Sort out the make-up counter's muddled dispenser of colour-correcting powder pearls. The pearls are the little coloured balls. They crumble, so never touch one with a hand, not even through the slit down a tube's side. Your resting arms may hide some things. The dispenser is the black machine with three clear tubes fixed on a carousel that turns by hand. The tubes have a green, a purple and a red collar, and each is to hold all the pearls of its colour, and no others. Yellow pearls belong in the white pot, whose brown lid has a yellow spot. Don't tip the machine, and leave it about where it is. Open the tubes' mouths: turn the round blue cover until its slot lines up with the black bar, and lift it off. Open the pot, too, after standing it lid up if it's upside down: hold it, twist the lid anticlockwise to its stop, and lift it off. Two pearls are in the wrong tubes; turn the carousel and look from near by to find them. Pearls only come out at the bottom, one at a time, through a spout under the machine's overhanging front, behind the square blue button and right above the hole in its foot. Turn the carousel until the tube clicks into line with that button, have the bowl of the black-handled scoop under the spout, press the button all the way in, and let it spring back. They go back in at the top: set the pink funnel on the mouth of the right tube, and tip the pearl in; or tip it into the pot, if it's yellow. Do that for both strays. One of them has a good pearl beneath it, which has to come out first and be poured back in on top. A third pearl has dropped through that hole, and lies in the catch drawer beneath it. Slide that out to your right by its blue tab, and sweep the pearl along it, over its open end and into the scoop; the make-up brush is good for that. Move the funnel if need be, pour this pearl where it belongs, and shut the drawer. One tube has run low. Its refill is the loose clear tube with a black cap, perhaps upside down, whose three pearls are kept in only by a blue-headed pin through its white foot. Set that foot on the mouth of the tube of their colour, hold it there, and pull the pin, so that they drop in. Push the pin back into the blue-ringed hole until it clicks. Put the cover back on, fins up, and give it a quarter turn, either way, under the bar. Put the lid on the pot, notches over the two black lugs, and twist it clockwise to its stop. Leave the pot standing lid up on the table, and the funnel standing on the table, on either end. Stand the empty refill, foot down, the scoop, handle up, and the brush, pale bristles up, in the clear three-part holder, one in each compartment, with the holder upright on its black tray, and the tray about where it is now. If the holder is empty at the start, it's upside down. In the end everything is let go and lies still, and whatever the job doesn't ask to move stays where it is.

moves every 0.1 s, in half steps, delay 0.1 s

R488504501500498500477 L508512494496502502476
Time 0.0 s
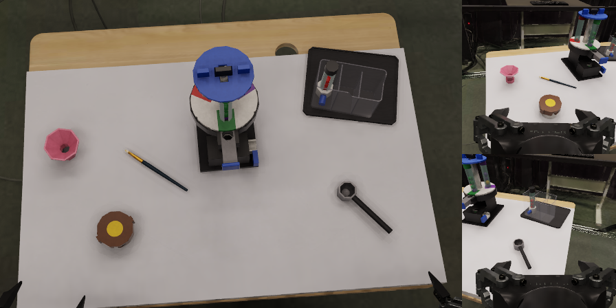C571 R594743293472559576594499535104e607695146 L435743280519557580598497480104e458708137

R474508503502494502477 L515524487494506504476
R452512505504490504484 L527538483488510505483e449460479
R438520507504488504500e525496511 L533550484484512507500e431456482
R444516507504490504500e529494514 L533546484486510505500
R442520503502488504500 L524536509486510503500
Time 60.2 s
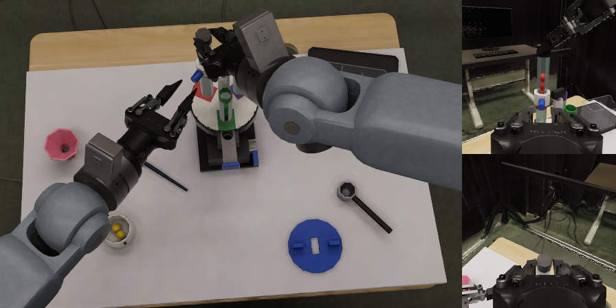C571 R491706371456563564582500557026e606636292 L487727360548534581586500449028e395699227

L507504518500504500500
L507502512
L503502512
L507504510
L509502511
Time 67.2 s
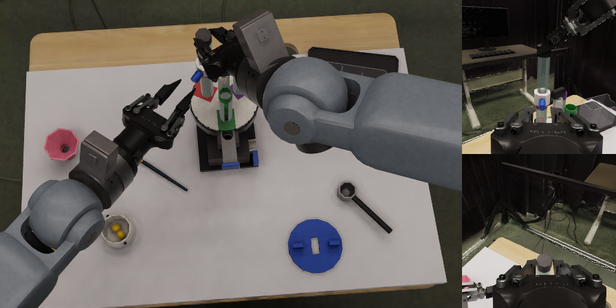C571 R491706371456563564582500557026e606636292 L486726359550534580585501447028e394698226

hold
hold
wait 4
R500490500
R500478500
R500452502
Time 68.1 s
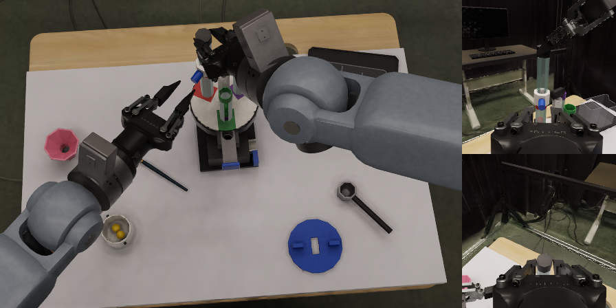C571 R491705371456564563582500557026e607635292 L486726359550534580585500447028e393697226

R500432504500498500490
R506408506502496500490
R512398509502494500490
R535424514
R559456519502496502490
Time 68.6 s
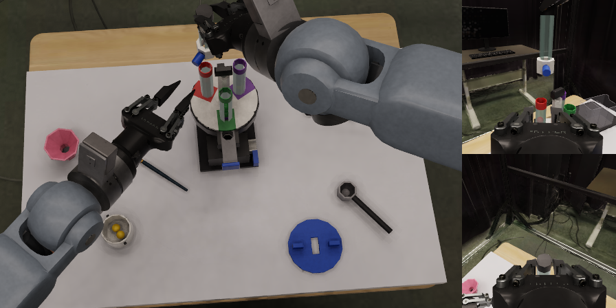C571 R493687371454564561580500560026e610628288 L486726359550534580585500447028e393697226

R557482515
R557492515500498500490
R561498515500494500490e536482468
R575500522e538480464
R551494519
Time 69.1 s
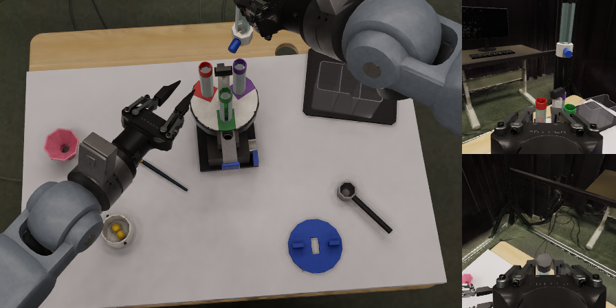C571 R508684375451564559577501564026e620626281 L486726359550534580585500447028e393697226

R547496515502498498490
R557498513
R577498522500498500490e532486468
R547500515e513474477
R551498519
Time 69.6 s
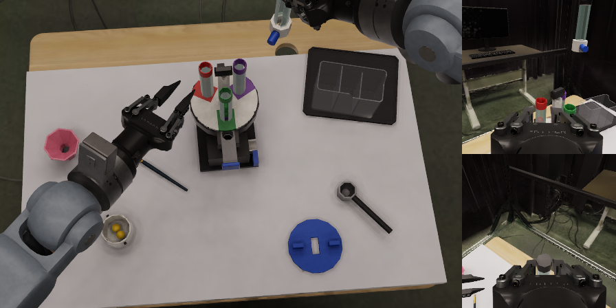C571 R522683378449564557575501566026e627625275 L486726359550534580585500447028e393697226

R559500515502496500490
R575504522
R573514522500498500490
R565524517500494498490e513496483
R551524517e505488488
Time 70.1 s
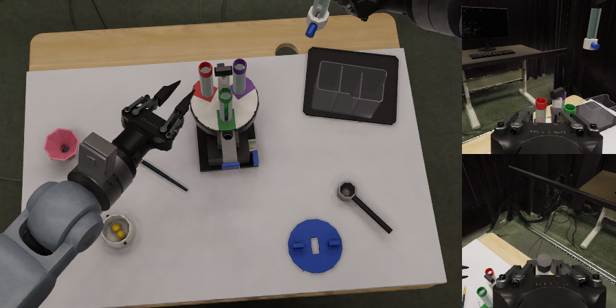C571 R537686382447564556573500569026e632625270 L486726359550534580585500447028e393697226

R543532514502498500490
R539546512502496500490
R536546508
R520548505500498500490
R512558505502494500490
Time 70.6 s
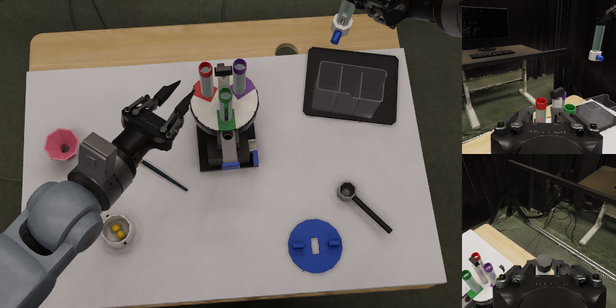C571 R547695385445564555571500571026e634627269 L486726359550534580585500447028e393697226

R518570501
R510566503498498500490
R502568502500496500490
R502576498500494498490
R502550498
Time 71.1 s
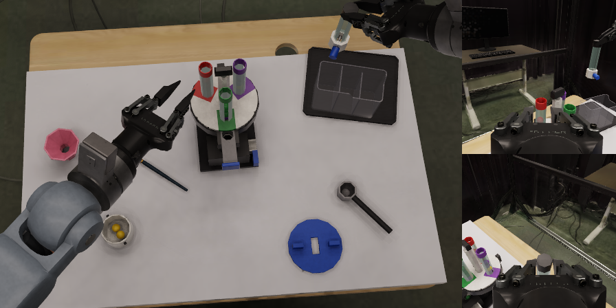C571 R549711385443563552568500574026e633633272 L486726359550534580585500447028e393697226

R502540500
R500540502500498500490e500528508
R500546500e500532508
R500534502
R500524502502498500490
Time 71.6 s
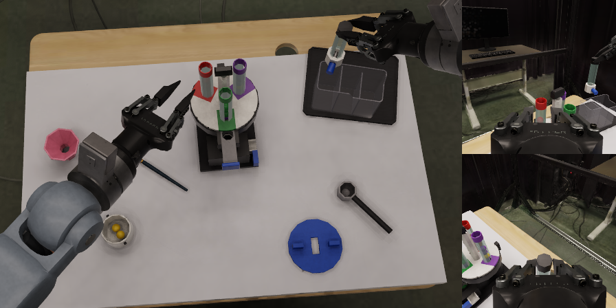C571 R549723385443564551566500575026e633638274 L486726359550534580585500447028e393697226

R500518502
R500510500
R500510500
R498512500
R500516500
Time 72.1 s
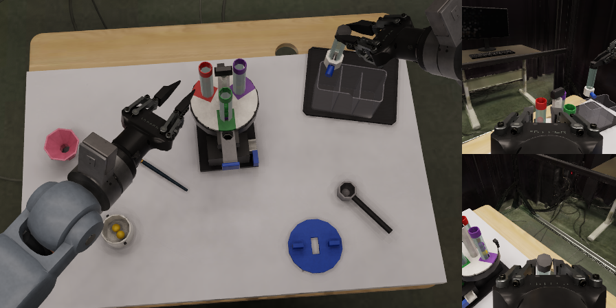C571 R549727385442564551566500575026e632640275 L486726359550534580585500447028e393697226

R500514500500498500490
R502514500
R502512502
R500508500
hold
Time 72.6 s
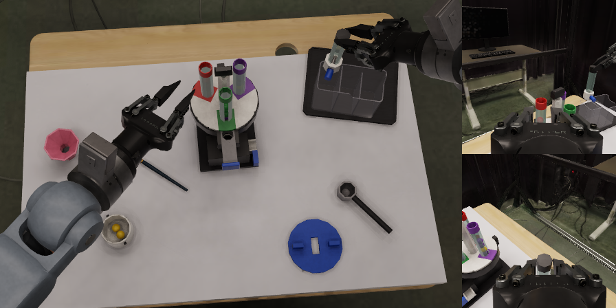C571 R549730385442564550565500576026e632641276 L486726359550534580585500447028e393697226

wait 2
R498506498500498498490
R498510496
R498510496500496500490
R500510498
R502512502
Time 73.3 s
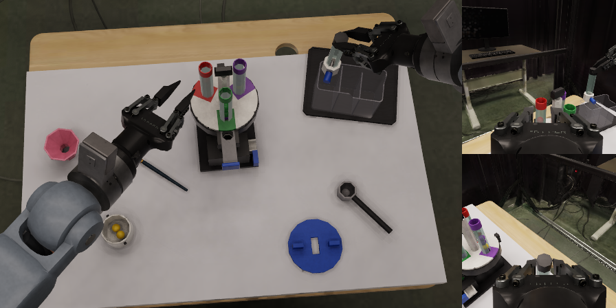C571 R549731384441564549564500577026e631642276 L486726359550534580585500447028e393697226

R500514500
R500510500
R500508500
R500508502
R502512500
